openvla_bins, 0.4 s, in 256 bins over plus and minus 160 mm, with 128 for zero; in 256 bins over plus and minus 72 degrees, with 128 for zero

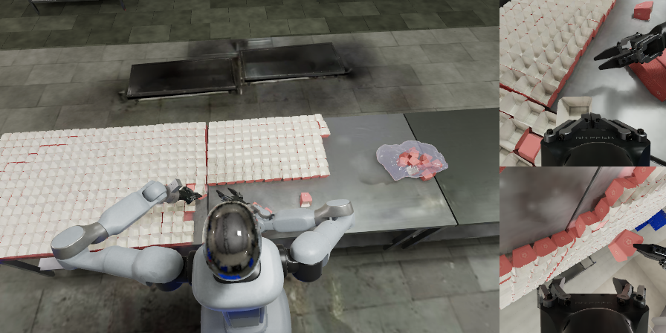R -140 124 1428, -68 -46 58, -68 9 -73, 78. L -252 152 1405, 53 13 84, 49 76 -42, 2. Camera 1428, 0 -52 -85

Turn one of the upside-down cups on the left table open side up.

127 129 128 93 104 157 201 101 159 123 129 128 147 4
